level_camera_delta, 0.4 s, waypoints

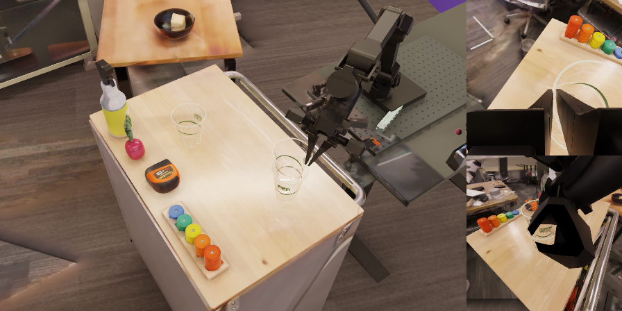R 176 755 622, -45 69 -57, -85 -14 50, 3. Camera 920, 0 76 65, 100 0 0

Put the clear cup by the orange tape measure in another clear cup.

R498514500501500499499
